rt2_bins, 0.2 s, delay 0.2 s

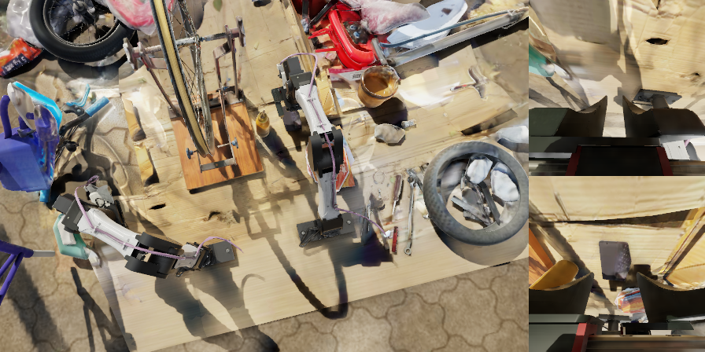R 458 -210 59, 16 5 -98, 8 -100 -4, 86. L 147 458 144, -1 0 -100, 19 -98 0, 29. Camera 18 7 1258, 18 -5 -98, -22 -97 0

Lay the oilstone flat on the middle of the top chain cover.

0 128 128 128 128 128 128 1 128 128 128 128 128 128 166
